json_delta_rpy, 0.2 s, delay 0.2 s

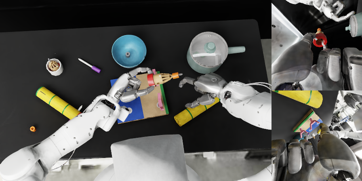R 398 -201 125, -8 54 -83, -99 -13 1, 69, tips -65 -51 201, -62 -133 200, -30 -76 98, -10 -80 92, 9 -86 81. L 434 -60 234, -8 -99 13, 96 -11 -28, 45, tips -49 70 195, -50 126 196, -25 80 96, -5 82 91, 13 87 82. Camera 124 27 1283, 26 -3 -96, -11 -99 0

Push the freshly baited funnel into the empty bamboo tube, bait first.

{"right": {"position": {"x": -9.6, "y": -27.4, "z": -12.9}, "rotation": {"roll": -6.8, "pitch": -1.9, "yaw": 6.6}, "grip": 0.76}, "left": {"grip": 0.37}}
